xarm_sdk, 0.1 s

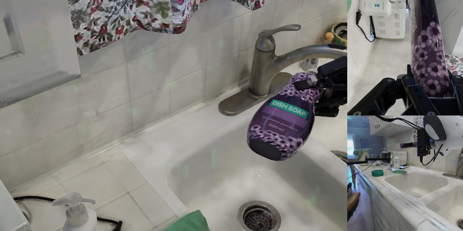R 596 179 251, -7 100 -2, -3 2 100, 42. Camera -41 519 820, 73 -11 -67, -15 -99 0
arm.set_servo_cartesian([596.4, 179.4, 251.0, 91.4, 1.6, -175.8])
arm.set_gripper_position(407)

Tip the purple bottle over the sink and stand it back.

arm.set_servo_cartesian([593.7, 180.8, 250.3, 91.3, 1.5, -176.0])
arm.set_gripper_position(32)
